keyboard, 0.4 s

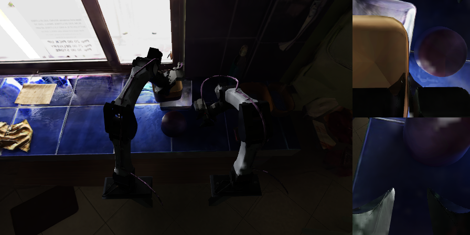R 105 902 468, -79 57 -20, -24 2 97, 47. L -53 799 578, 56 82 12, 18 2 -98, 3. Camera 983, -1 88 48, 100 1 0

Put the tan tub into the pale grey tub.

L> d27 f12 w6 e4 x3
